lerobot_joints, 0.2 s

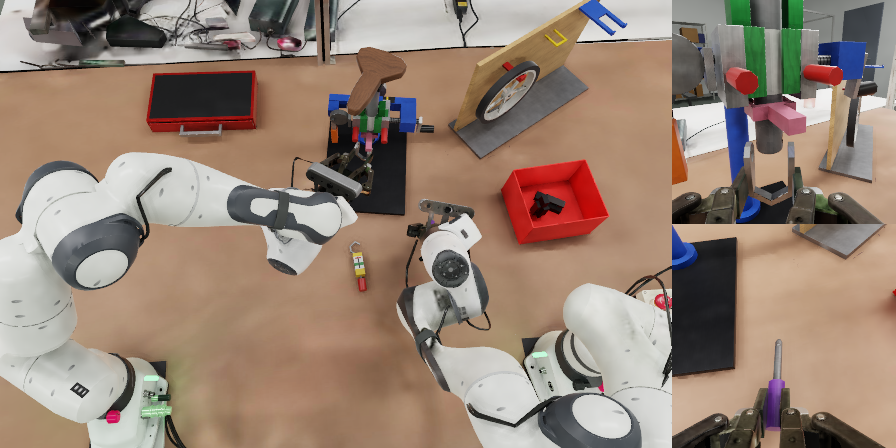R joints -31 -58 108 -155 72 162 30, 338 -240 89, 60 -12 -79, -23 -97 -3, 15. L joints -34 28 -26 -119 149 128 -150, 476 -68 227, 82 -55 -16, -56 -83 0, 39. Camera -164 24 1267, 41 -2 -91, -6 -100 -1
{"right_j1.pos": -31.1, "right_j2.pos": -57.6, "right_j3.pos": 108.2, "right_j4.pos": -155.1, "right_j5.pos": 71.8, "right_j6.pos": 162.0, "right_j7.pos": 30.4, "right_grip.pos": 17, "left_j1.pos": -33.7, "left_j2.pos": 27.7, "left_j3.pos": -25.9, "left_j4.pos": -118.7, "left_j5.pos": 149.3, "left_j6.pos": 128.1, "left_j7.pos": -150.4, "left_grip.pos": 44}

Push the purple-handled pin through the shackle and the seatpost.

{"right_j1.pos": -38.4, "right_j2.pos": -46.2, "right_j3.pos": 110.3, "right_j4.pos": -154.2, "right_j5.pos": 82.5, "right_j6.pos": 173.2, "right_j7.pos": 5.6, "right_grip.pos": 0, "left_j1.pos": -33.7, "left_j2.pos": 27.7, "left_j3.pos": -25.9, "left_j4.pos": -118.7, "left_j5.pos": 149.3, "left_j6.pos": 128.1, "left_j7.pos": -150.4, "left_grip.pos": 0}
